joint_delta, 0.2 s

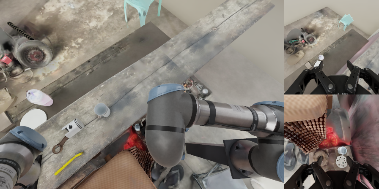R joints -9 -171 -121 39 101 -33, 148 -64 -347, -14 31 -94, 90 43 0, 87. L joints -46 -54 -111 -86 70 42, 375 545 408, 45 -3 -89, -3 -100 2, 87. Camera 110 -5 646, 32 -5 -95, -6 -100 3

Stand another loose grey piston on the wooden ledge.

R435414650423520428501
